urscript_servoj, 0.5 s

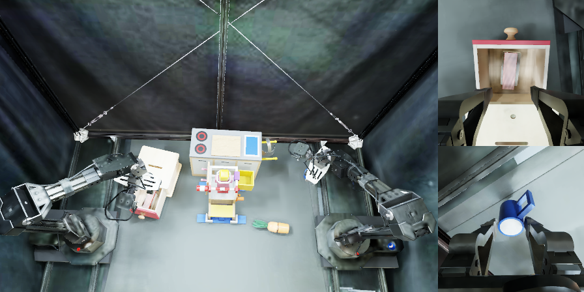R joints -70 -10 47 5 44 -40, 255 -364 72, 13 10 -99, -84 53 -6, 33. L joints 37 -15 34 -4 75 140, 142 265 145, -11 3 -99, 21 98 0, 45. Camera -214 14 1245, 44 -1 -90, 2 -100 2
servoj([-1.2275, -0.1778, 0.8194, 0.0819, 0.7664, -0.7053]) # right
rq_move(124) # right
servoj([0.6481, -0.2635, 0.5991, -0.0695, 1.3063, 2.4433]) # left
rq_move(78) # left

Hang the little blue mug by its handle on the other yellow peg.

servoj([-1.0907, -0.2016, 0.8423, -0.1259, 0.8414, -0.8029]) # right
rq_move(255) # right
servoj([0.0239, -0.4065, 0.7513, 0.2928, 1.3052, 1.7692]) # left
rq_move(81) # left
